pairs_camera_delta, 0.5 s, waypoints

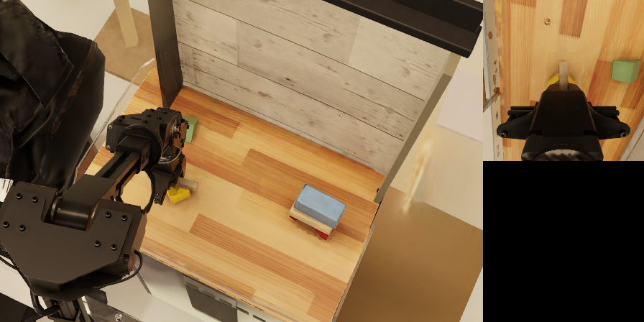R -90 21 898, 0 37 93, 28 -89 36, 9. Camera 886, 0 -38 -92

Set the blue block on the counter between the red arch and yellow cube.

position x=+2 y=+3 z=+2 rotation rx=-0.7 ry=-0.1 rz=+0.7 grip=+15
